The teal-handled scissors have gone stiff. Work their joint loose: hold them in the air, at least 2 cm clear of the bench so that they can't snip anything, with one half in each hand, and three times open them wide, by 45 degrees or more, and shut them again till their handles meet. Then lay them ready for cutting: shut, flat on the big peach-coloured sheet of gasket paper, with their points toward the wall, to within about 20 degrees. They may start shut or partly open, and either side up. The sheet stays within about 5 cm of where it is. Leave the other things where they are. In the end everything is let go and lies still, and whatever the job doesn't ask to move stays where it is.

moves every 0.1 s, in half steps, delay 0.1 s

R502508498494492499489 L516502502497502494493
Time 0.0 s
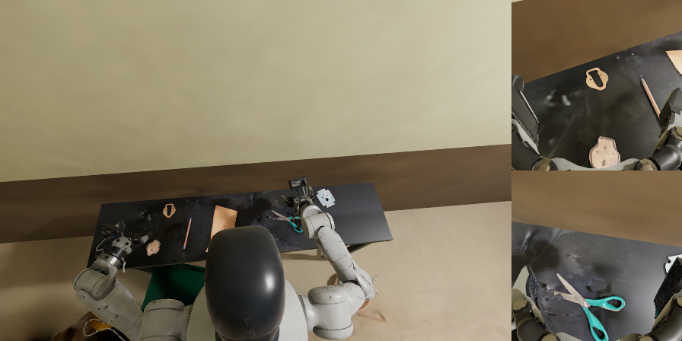C562 R548748361479555581597500525121e599761261 L376747317533530590594496467121e409767212

R505514494490484497489 L532504506492504485493
R513520495485480492483e544460503 L549510508486506478489e474476463
R515528494481474492488e556446506 L559512509483508474492e469472458
R525524497483472488483 L566518507481510474488
R523526497483472488488 L563514509483508472492
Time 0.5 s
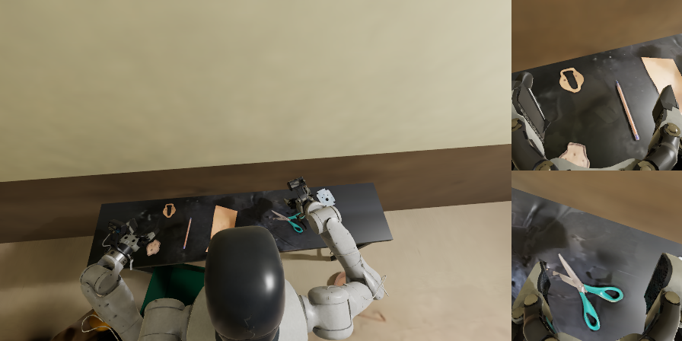C562 R547754360466565567589501545099e605754262 L386748319541531586590475466106e406764207

R519524496483474488483e534450516 L563510509483508472488e479484486
R517524496483474488488e538442520 L563510509483508472492e474480485
R523524497486472484483 L565514509483510474488
R519524494486472484488 L565512509485510472492
R515524494486472484483e513460530 L563510511485508472488
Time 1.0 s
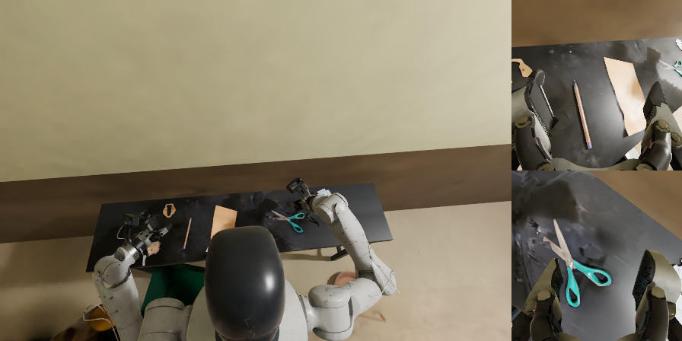C562 R548762359458579545574500567073e611745266 L401752322555531578577446466089e402761205

R513524495486472484488e513456532 L563510511483508472492e485494504
R521524496488472481484 L565508511485508472488e485494504
R517522496488472483489 L563512509483508472492
R509522495488472483483 L563510509483508470488
R508522497490470483488e508446533 L561508511485508472492
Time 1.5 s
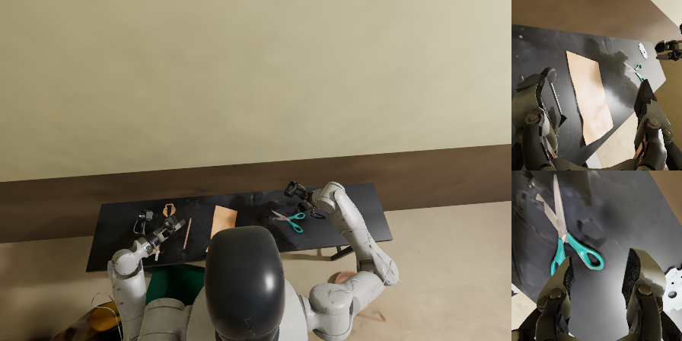C562 R549770356461589523552501585049e612738274 L418755325567525570558423472071e400761208

R515522496492470481483 L563508511485508470488
R520520498494472479488 L563506511485508470492
R515522496494472479483 L563508513483508470488e510510519
R515522496495472477488e496450532 L563506513485506470492
R512520497495470477493e492454531 L563508511485506470488
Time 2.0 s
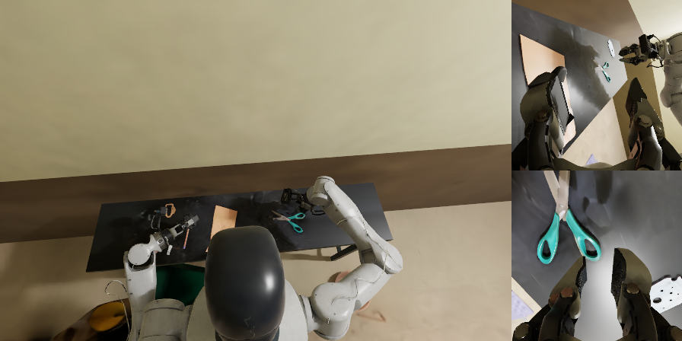C562 R549777353474596507526501596023e612727281 L434758328577516562533408482054e403764213

R512518499497470477500 L563508511483508470492
R506510501499484488500 L535504508490504483495
R504510500501486490500 L531502508494504485492
R506514499499482488500 L537502508492504481492
R502516496500482486500e490478517 L540504507490504481495
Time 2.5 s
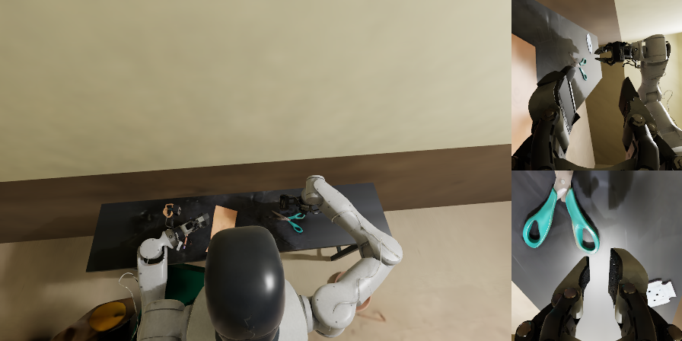C562 R550783352487599500506500600019e610721286 L446761330582506557514401491039e408767216

R502506502501490492500 L522502504495502489500
R502506502500490496500 L518500504497502492493
R502510500500490498500 L519500506495502489493
R502514498500492498500e502478504 L520502504495502489495
R502514496500492498500e502472504 L516502504495502493500
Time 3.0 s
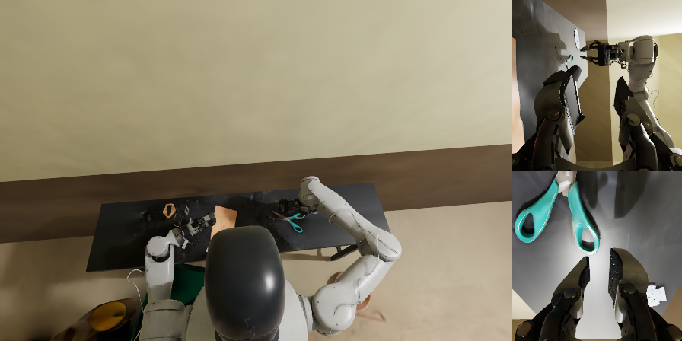C562 R550786351493600499496500600019e609718288 L452762331584500555503400496031e411769218

R508506501500494496500 L514500504495502493500
R504506500500494498500 L514498504497500494500
R502508500500494498500 L514502504497500494500
R502508498500494500500e500478504 L514502502497502494500
R500506498e500476504 L508500503
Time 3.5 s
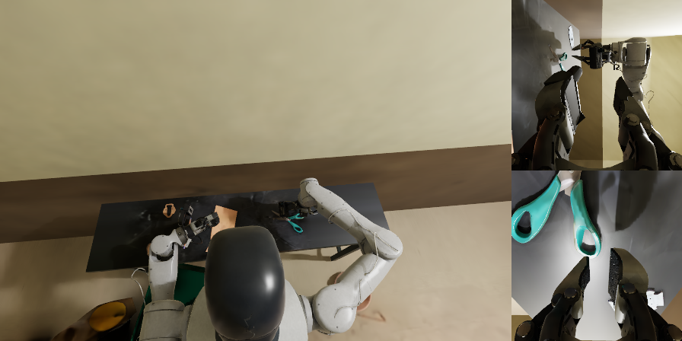C562 R550789350494600499490500600019e609715289 L455762332584498554498400500030e413770219

R506498505 L504498502
R502498504
hold
hold
R502504502
R502510502
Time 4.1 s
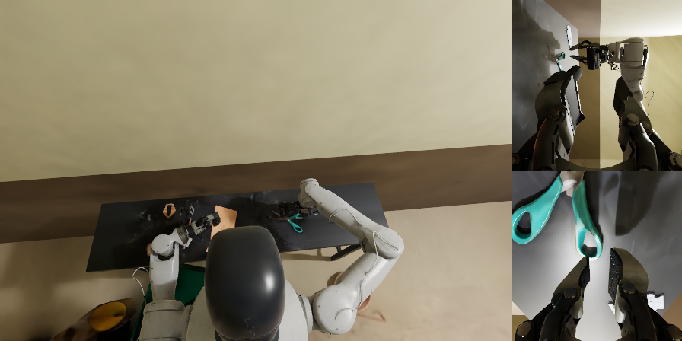C562 R550789350494600499489500599019e609712289 L456762332584497553496400501030e413770220

R502510500
R502512498e495484506
R502514498500498500500e495480507
R506508503
R502508502
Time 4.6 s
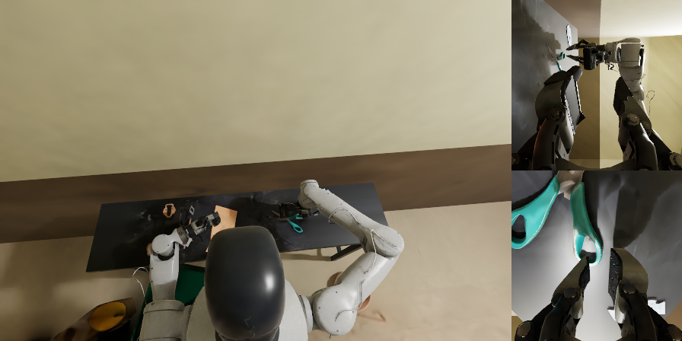C562 R551792350494600499488500599019e609711290 L456762332585497553496400501030e414770220

R500512502
R500514500
R500514498
R500514498e493490507
R500514498e493488507
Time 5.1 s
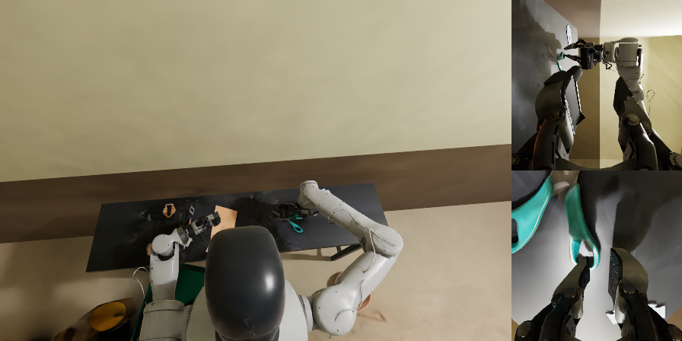C562 R551795350494600499488500599019e608711290 L456762332585497553496400501030e414770220

R502510502
R500510502
R500500500
R500500500
hold
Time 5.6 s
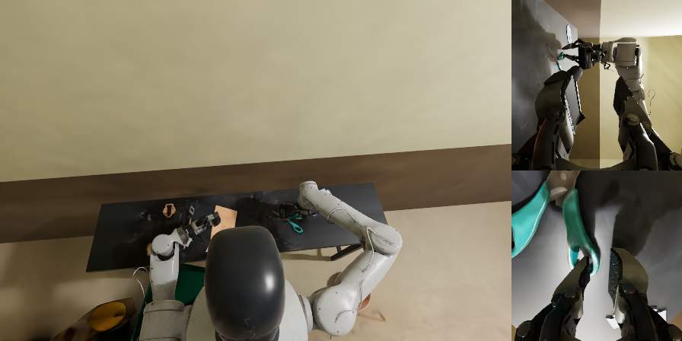C562 R550796351494600500488500599019e608710291 L456762332585497553496400501030e414770220

hold
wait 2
R501500494500500500491
R501498490502500500491
R501498492502500500485
R500498496500500500489
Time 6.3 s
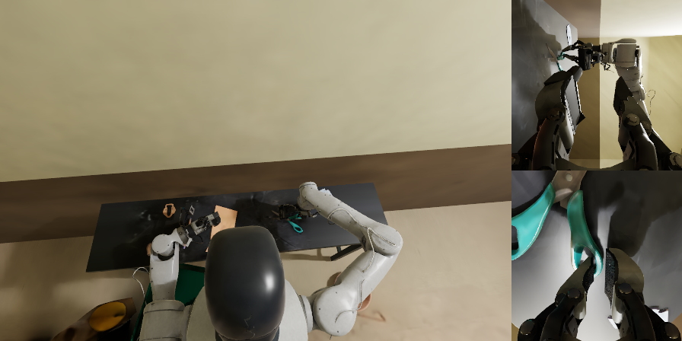C562 R550796350494600500488499599008e608709291 L456762332585497553496400501030e414770220

hold
hold
hold
R500486500 L506502497500502500500
R498472500 L513504493500504500500
R488470499500508500497 L521506490500508500500
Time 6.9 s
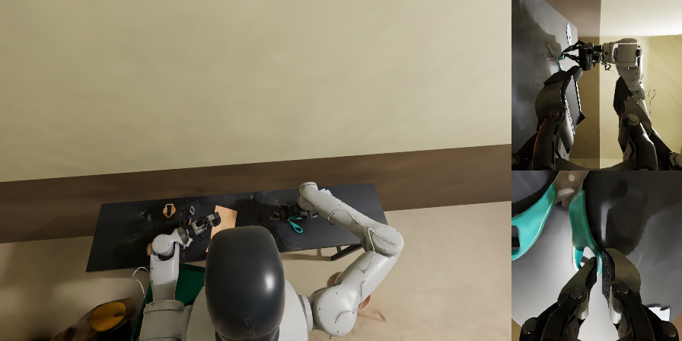C562 R551794349494600499488500599004e608709291 L457762332585497553496400501030e414770220

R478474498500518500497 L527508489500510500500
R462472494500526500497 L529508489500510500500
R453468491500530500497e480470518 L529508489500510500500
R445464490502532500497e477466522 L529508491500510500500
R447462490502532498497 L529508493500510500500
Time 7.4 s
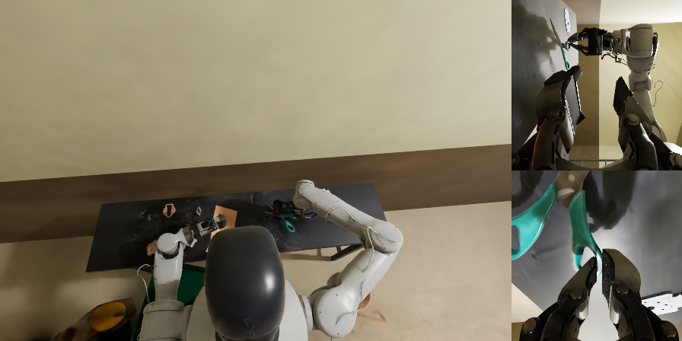C562 R544787348494600500512501599004e605705293 L464764329589497545496400502030e414771221

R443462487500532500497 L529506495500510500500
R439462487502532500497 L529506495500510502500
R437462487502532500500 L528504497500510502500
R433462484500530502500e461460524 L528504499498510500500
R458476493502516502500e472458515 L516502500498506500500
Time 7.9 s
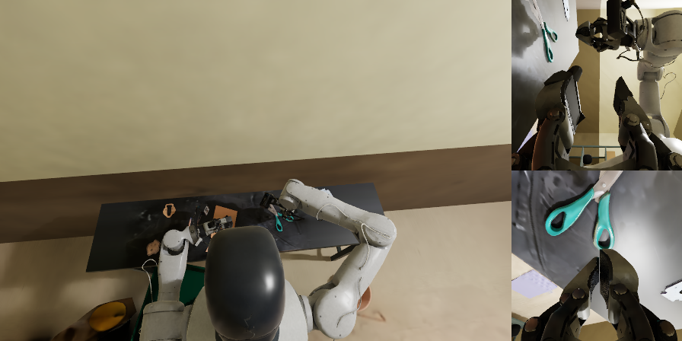C562 R531778346494600501544501590000e599700298 L472766328593498537496400503030e414771225

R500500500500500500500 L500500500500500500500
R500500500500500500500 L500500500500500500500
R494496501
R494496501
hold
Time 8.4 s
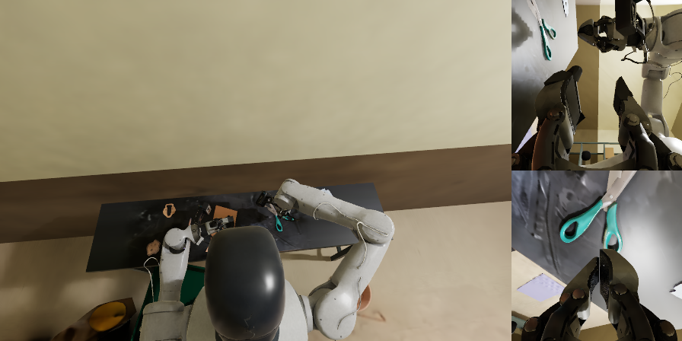C562 R529776345494600502547501588000e597695299 L473766328593497535496400504030e414771226

hold
R515500506500500500518
R533502510500498500518
R547516513500500500513
R545526513e516494486
R537528508e509492491
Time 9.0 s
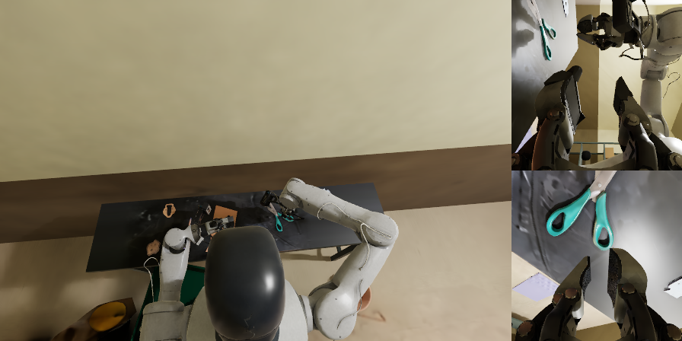C562 R534778347494600502546501589017e599696298 L473766328593497535496400504030e414771226

R524514505 Le486496500
R513516506 Le484494500
R509520505
R510524501
R508520501e494494503
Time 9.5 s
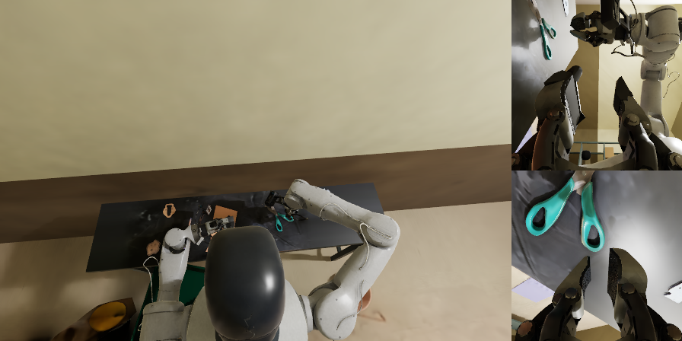C562 R539783348494600503546500589017e601695296 L473766328594498535496400504030e413771226

R506518501e494492503
R506512503
R504512502
R506514501
R504514500
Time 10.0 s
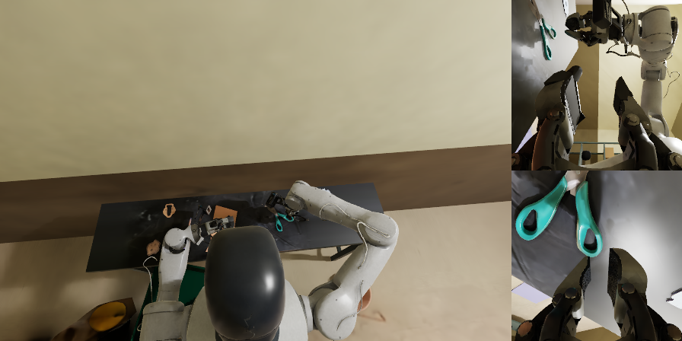C562 R540787349494600503547501588017e600695297 L473766328594497535496400504030e412771226

R502508500
R502504500
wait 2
R502508500
R502512500
R502512498
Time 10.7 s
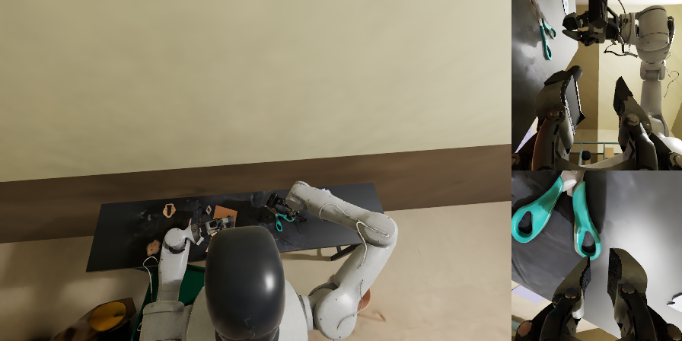C562 R541789349494600502547501588017e600696297 L473766328594497535496400504030e412771226

R500512498
R500514498
R500512500
R500512500
R500514500
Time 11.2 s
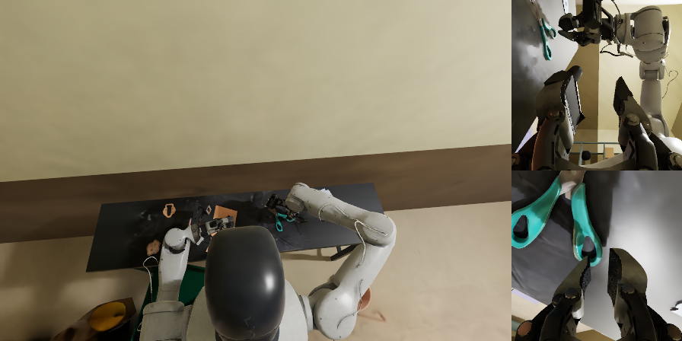C562 R541792348494600502547501588017e600697298 L473766328594497535496400504030e412771226

R500514498
R502512500
R500512500
R500512500
R500512500
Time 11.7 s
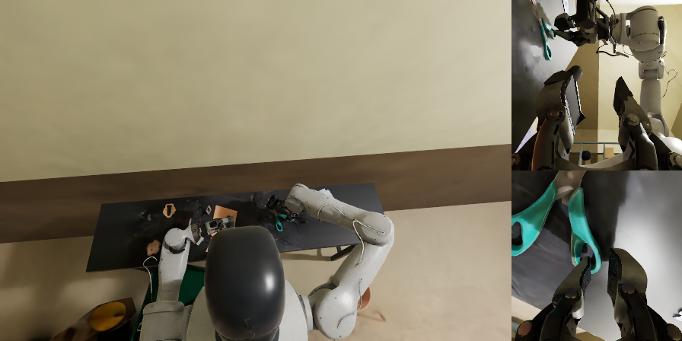C562 R541795348494600502547501588017e599698298 L473766328594497535496400504030e412771226

R502512500
R500512500
R500500500
R500500500
hold
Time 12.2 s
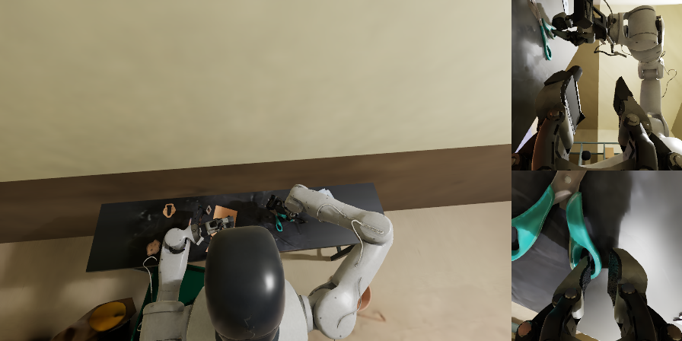C562 R541796349494600502547501588017e599698298 L473766328594497535496400504030e412771226

hold
R500500496500500500493
R501498492500500500493
R501498492500500500485
R502498498500500500488
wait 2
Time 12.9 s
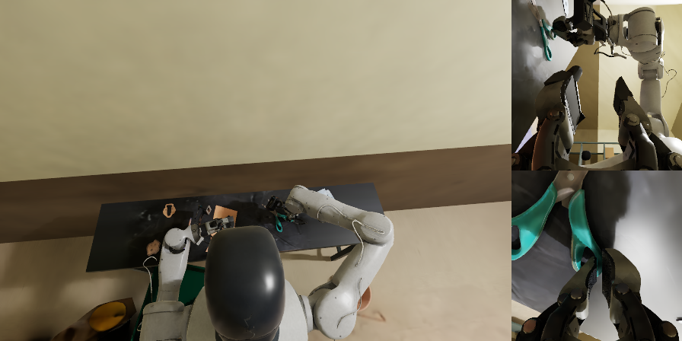C562 R541796348494600502547501588005e599698298 L473766328594497535496400504030e412771226

hold
R502484500
R500470500
R498476502
R498490502
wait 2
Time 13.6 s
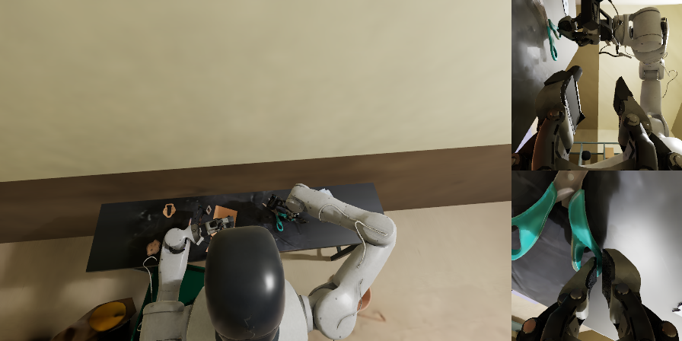C562 R541792348494600502547501588004e600697297 L473766328594497535496400504030e412771226

hold
R480482496500508500497 L504500500
R465466492500514498497 L510502499500502500500
R449454492500516498497 L514502500500504500500
R445452492500518500497 L516502500500504498500
R450458494502514500497 L514500500500504498500
R449460492502514500497 L514502500498504498500
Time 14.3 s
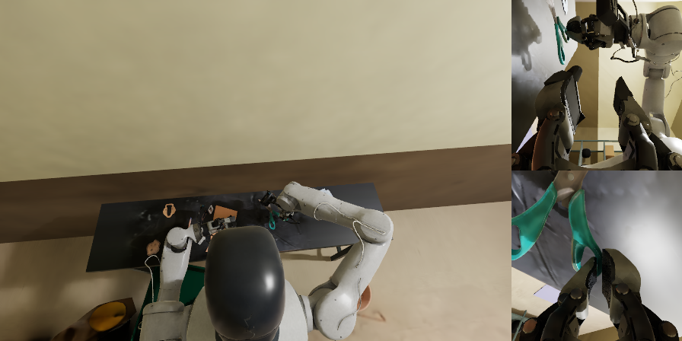C562 R533783346495600502560501580004e596694300 L475766328594497534496400504030e413771227

R443458487500516500497 L514502502498504498500
R449460490502512500497 L514502500500504500500e495498511
R449462490502512500497 L514500500500504500500e493498511
R447462488500514500497e462468512 L514500502500504500500
R449464492502510500497e461466510 L512500503500504498500
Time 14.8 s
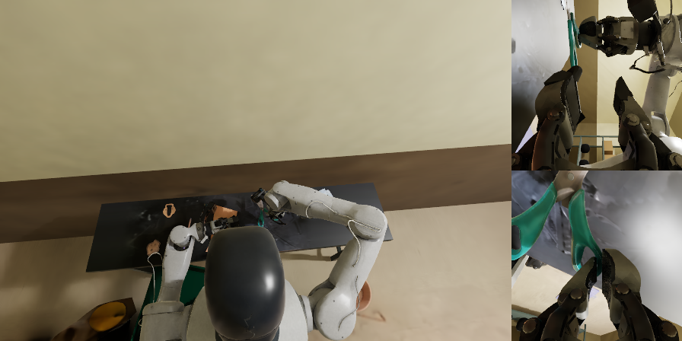C562 R521774342496600502571501571004e589689303 L479767329595497530495400504030e412771230

R472478503504506498497 L508500501
R478484499502506500497 L508500501
R476482497500506500497 L508500501
R474480497500506500497 L508500501
R478484499e478476501 L506500501498502500500
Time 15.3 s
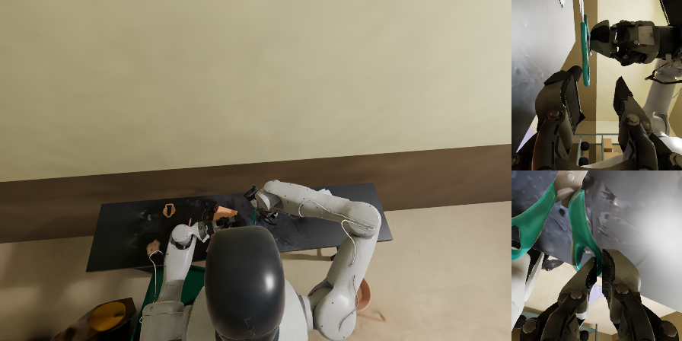C562 R514768341496600503575501566004e583685304 L481767329596496529494400504030e413771231

R482488500502504500497e480476498 L506498501
R488490503 L504498500
R488492499500502500497 L504498500
R488492499500504500497 L504500500
R488492501 L506500501
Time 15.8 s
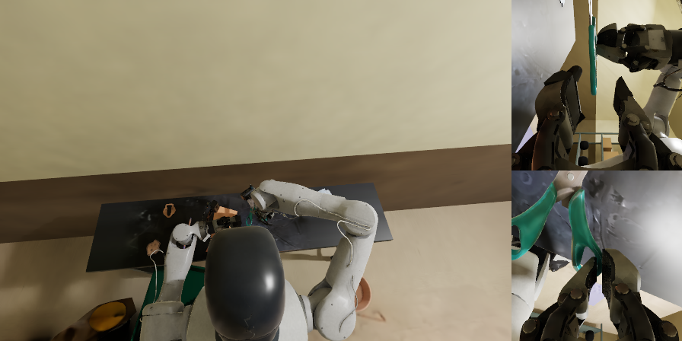C562 R511766340496600504577501563004e580681305 L481767329596496528495400505030e413771232

R488492501e486482498 L504500500e492498503
R494494501e488484497 Le492498503
R500498504
hold
hold
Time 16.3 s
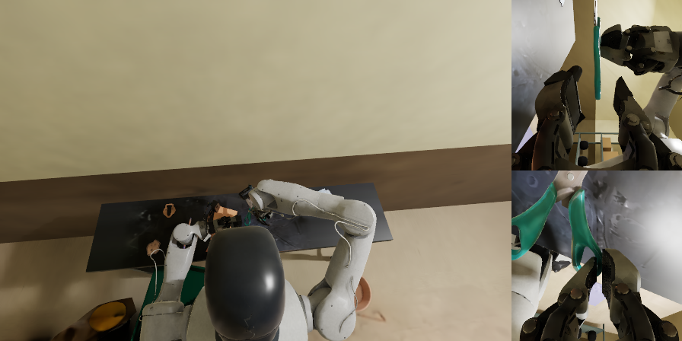C562 R509764340496600504578500563004e578679304 L482767329596496528494400505030e413771232

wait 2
L516500504
L531502510500502502500
L541502511500502500495
L539498510500500500495
L524500505500500500492
Re496490498 L508498501500502500494
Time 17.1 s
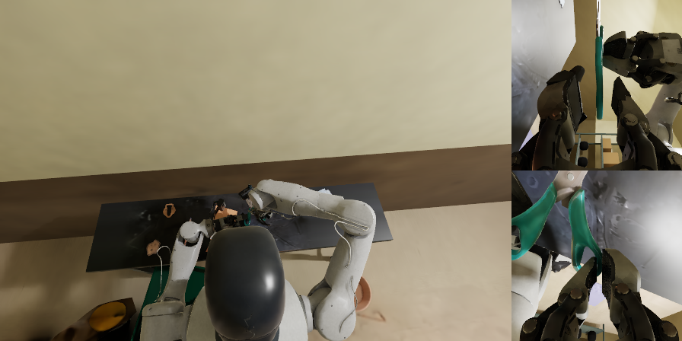C562 R509764340496600504578500563004e578679304 L489767332596497528495400505024e415772235

Re496490498
R502498502
hold
hold
L502500498500500500480
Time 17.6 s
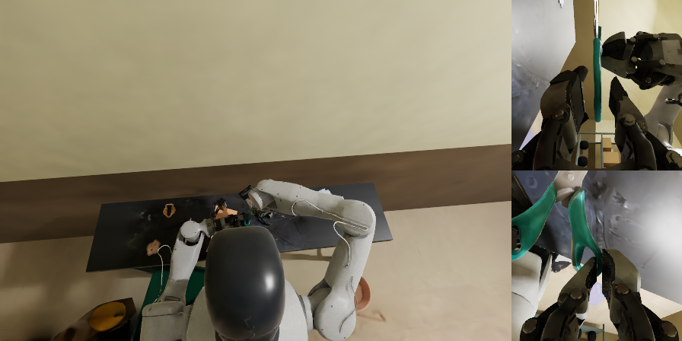C562 R509765340497600504578500563004e577678304 L490767332596497527495400505020e416772236

L500500500500500500480
L500500500500500500492
L500500500500500500495
L500500500500500500495
L500500500500500500495
R493500493500516500497 L508500499500484500495
R485498486500532500497 L516500498500470500495
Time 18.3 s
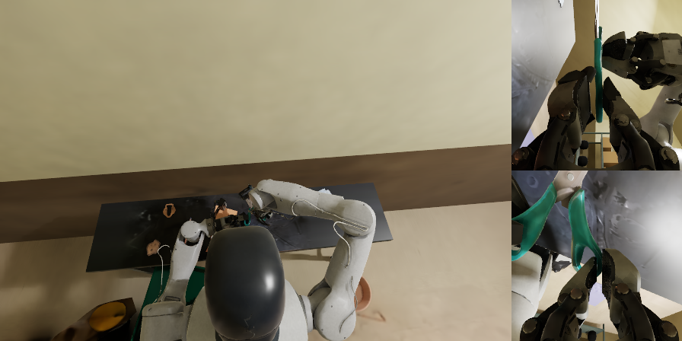C562 R509764340496600504580500560004e577678304 L490767332595497530495400505006e416772234

R484500480500534498497 L519502494498466500495
R482502482500534498497 L519502494498464502495
R487502486500520500497 L513504493498478500495
R493504491498506500497 L507504495498492498495
R502500502500490502497e493480493 L498502498498510500495
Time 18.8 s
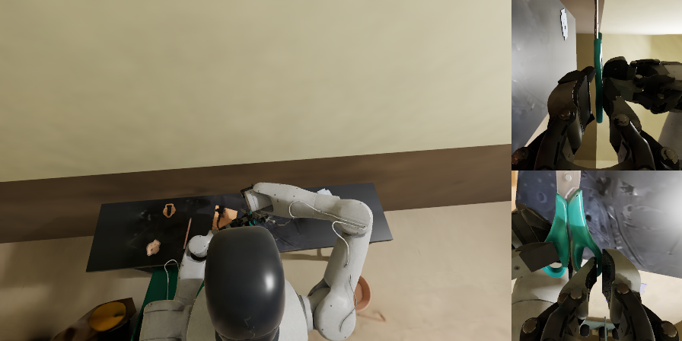C562 R508764336499600505592499539005e575679305 L493767331585498552495400504006e423773222

R509500509500474502497e497474490 L490500497500526500495
R516496518502466500497 L482498500502534498495
R516498520500464500497 L480498502502536498495
R508498515500480502497 L487498505502522500495
R509498513500484502497 L489498507502518502495
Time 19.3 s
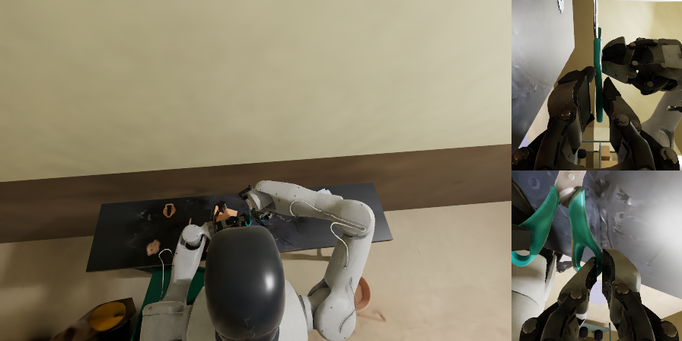C562 R509765339497600504580500560004e575676303 L490767331595496532494400506006e417772233

R511500513500478502497 L490500503500522500495
R508498515500480500497 L487500505502522500495
R507498511500486500497 L492500503502516500495
R507500511500486500497 L491502505500516500495
R507500511500484500497 L492502503500518500495
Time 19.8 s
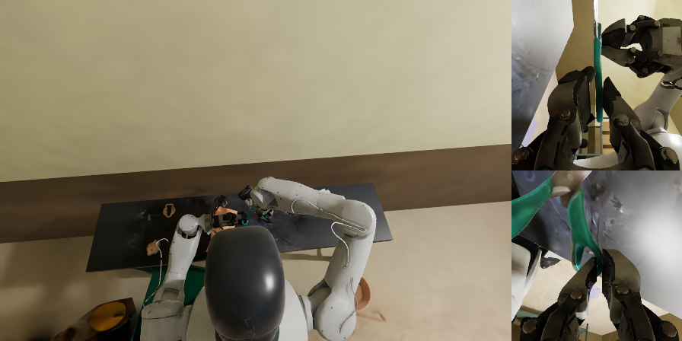C562 R509764342495600503569501573004e576676303 L488767332599496515495400506006e413770244

R507500513500484502497 L489502505500518500495e472478549
R505500509500490502497 L494502503500512500495e468478537
R504502502 L498504502500506502495
L500504500
hold
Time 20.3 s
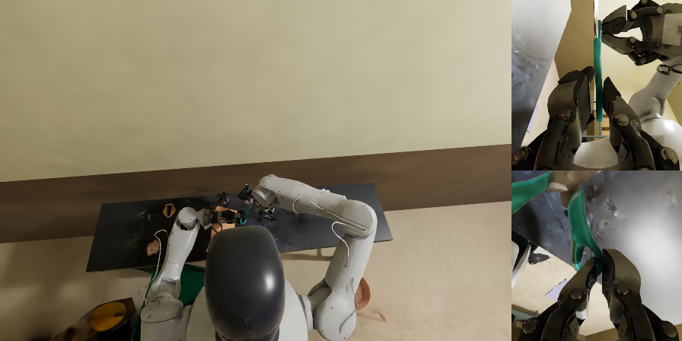C562 R510764344494600503562502579004e577676303 L487767333600495504495400507006e409767250

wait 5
R497500494500510498497 L504502498500488502495
R493498487500522498497 L510500497500478502495
R488498481500530498497 L513500491500468500495
R484498478500536498497 L517500494500462500495
R490498485500520500497 L511500493500478500495
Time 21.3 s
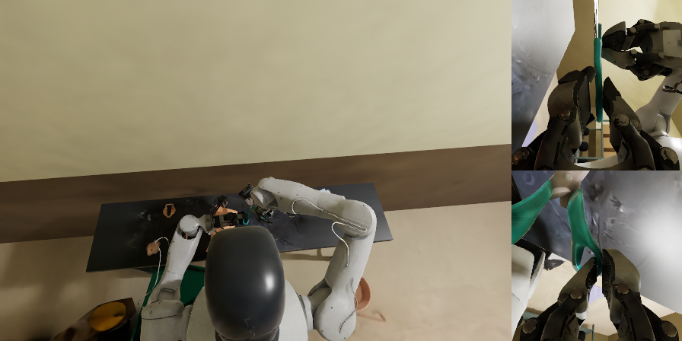C562 R510764341496600504575501566004e576676303 L489767332598497522495400505006e410769242

R489500489500516500497 L509500495498480500495
R487498488500524500497 L512498499498474500495
R487500486500522498497 L513500495498476500495
R491500493500512500497 L506500497500486500495
R491500493500510500497 L506500499500488498495
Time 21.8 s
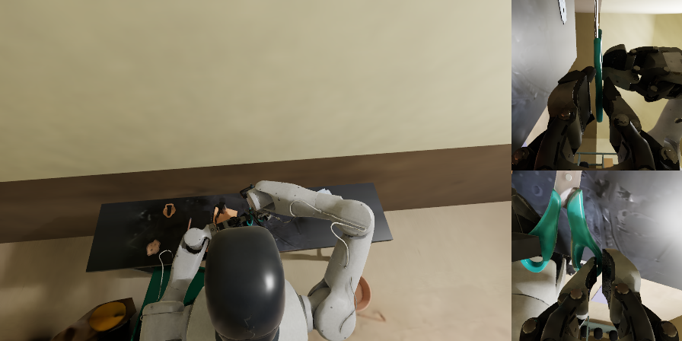C562 R509764338497600504587500550004e575676304 L492767331591498541495400505006e413771229

R489498493502516500497 L510500501498482498495
R487498490500518498497 L512500499498480500495
R489500491500512500497 L508500497498486500495
R493500495500506500497 L504500498498492500495
R492500497500504500497e485478492 L506498501498494498495
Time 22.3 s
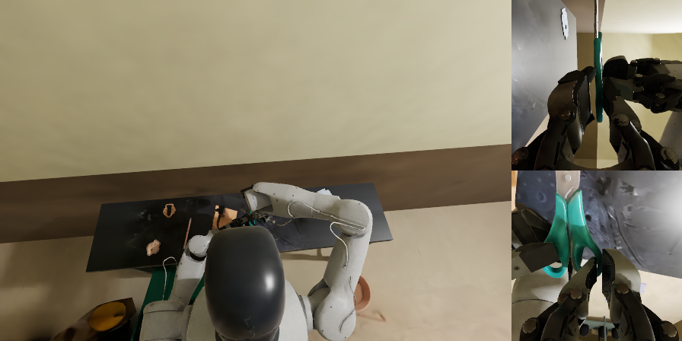C562 R508764336499600505592499539005e574676304 L493767331585498552496400504006e417772222

R492498497e485476492 L506498501
R494496497 L506496499
R492496497 L504496496
R492498497 L504496496
R492498497 L506496499
R492496497 L506496499
R492496497 L506496499
R492498497 L506496499
R500498504500486502497 L498496498500514498495
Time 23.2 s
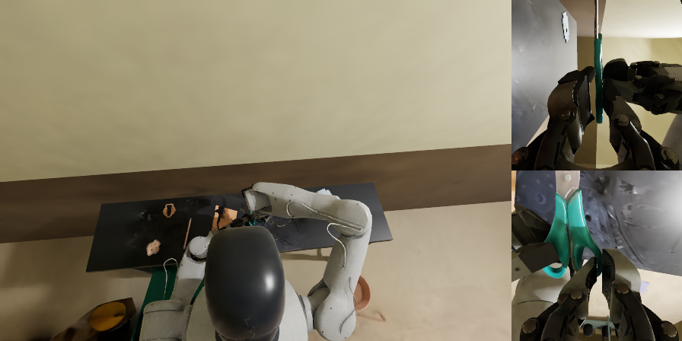C562 R508765336500600505593498537005e573674303 L493767331584498554495400504006e417772222

R507498509500472504497 L490496497500528498495
R512496517502464504497 L482494502502534498495
R516496520502462502497 L479496504502536498495
R515496524500464502497 L479496508502538498495
R515496526500464502497 L479496510502538498495
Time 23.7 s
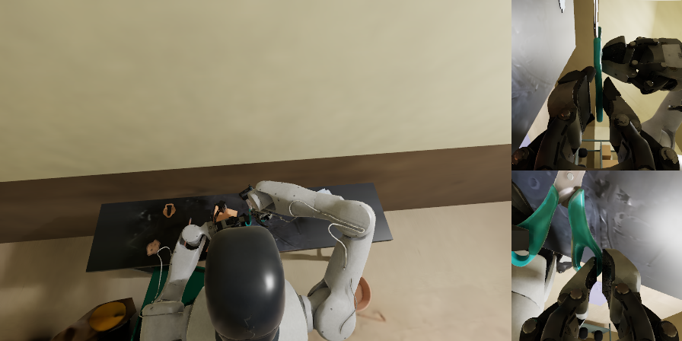C562 R509765339496600503578501562005e574673302 L490767331596497529495400506006e411770235

R513496526500466502497 L483498512502534500495
R511496523500470502497 L485498512500532500495
R503498508502496500497 L497498508500506500495
R495498493502520500497 L509500505500480500495
R490498479500530498497 L515500494498468500495e494514431
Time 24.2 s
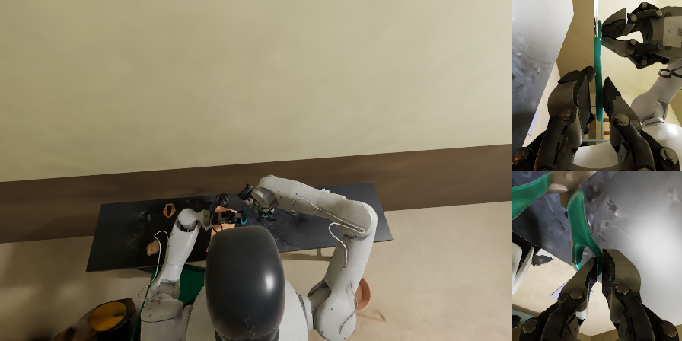C562 R510765343495600503566501575005e575673302 L488767333599496509496400506006e409767248

R485498476500536498497 L517500494498462500495e501514420
R483498476500536498497 L519502492498462502495
R480500478500536498497e497514510 L519500492498460502495
R478500479500534498497e495514509 L519500496498462500495
R478500479498532500497 L517502496498466498495
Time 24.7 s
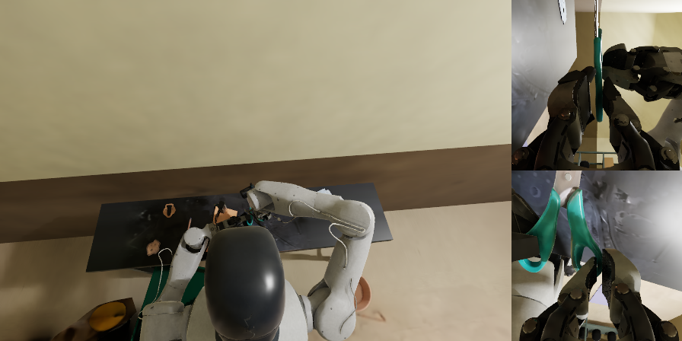C562 R509764338498600505588499548005e574674303 L492767332591498542496400504006e411770230

R485500488500518500497 L512500497498480498495
R491500493500506500497 L506500497498492500495
R500498502500488502496 L498498498500510498495
R507498507500472504497e497478490 L490498497500526496495
R512496517500466502497e499478488 L482496502500534498495
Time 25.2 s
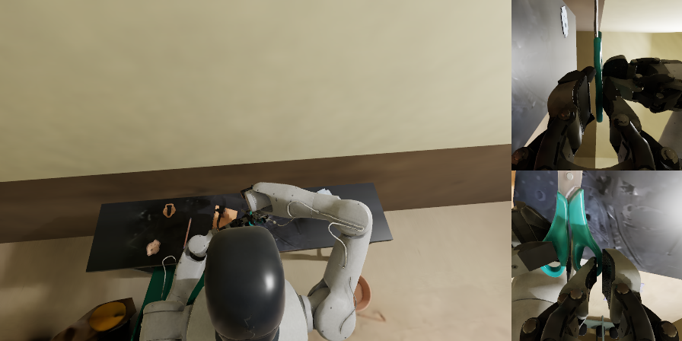C562 R508765336498600504590500543005e574675304 L493768331588498548495400505007e414771225

R516496522502462500497 L479496506500538500495
R513498526502462502497 L479496510502538500495
R513496526500464502497 L479496510502538498495
R513496524500466502497 L483498510502534498495
R511498523500470502497 L485498512502532498495
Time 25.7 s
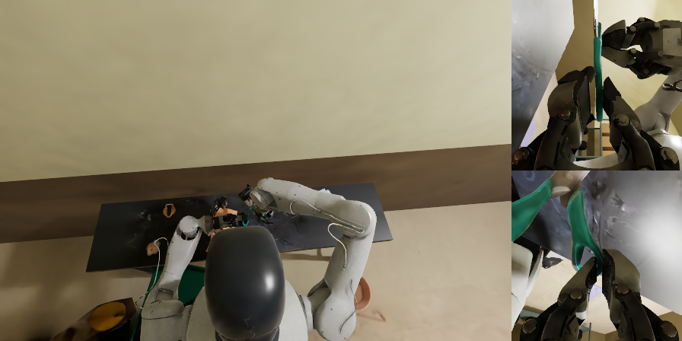C562 R509765342496600503569501572005e574673302 L488767332599496515495400506006e407768242

R503498506500496502497 L497498508500506500495
R495498493502520500497 L509498505498480502495
R488498479500530498497 L517500494498468500495
R485496476500534498497 L517500494500462500495
R490498485500520500497e500508504 L511500493500478500495
